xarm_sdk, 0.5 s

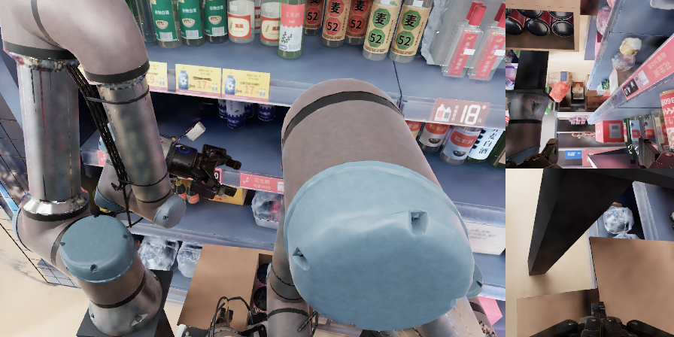R -27 102 -424, 46 21 -86, 88 -21 43, 0. L 250 75 -193, -1 -94 -34, 100 -1 0, 88. Camera -328 -6 373, 74 6 -67, 8 -100 0
right.set_servo_cartesian([-27.3, 101.7, -424.2, 153.7, -16.1, 84.5])
right.set_gripper_position(2)
left.set_servo_cartesian([250.0, 75.2, -193.3, -179.8, 70.1, 89.4])
left.set_gripper_position(850)

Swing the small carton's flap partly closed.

right.set_servo_cartesian([-37.2, 108.3, -427.2, 151.6, -17.2, 84.7])
right.set_gripper_position(0)
left.set_servo_cartesian([249.9, 75.3, -193.1, -179.8, 70.1, 89.3])
left.set_gripper_position(846)
